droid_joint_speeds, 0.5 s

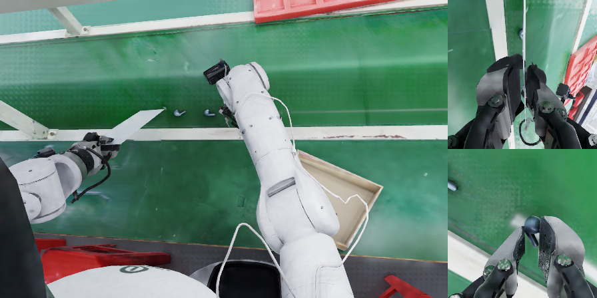R joints -29 -96 58 -35 -71 -11 64, 593 -31 20, 30 21 -93, 57 -82 0, 12. L joints 46 -19 -36 -135 -109 19 66, 412 257 199, 68 3 -73, 73 3 68, 1. Camera 140 -201 856, 35 23 -91, 8 -97 -21

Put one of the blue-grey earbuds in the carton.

[-0.74, 0.54, 0.12, -1.76, -0.02, 0.58, 0.78, 1.00, 0.33, 0.05, 0.26, -0.04, 0.92, -0.54, -0.20, 1.00]
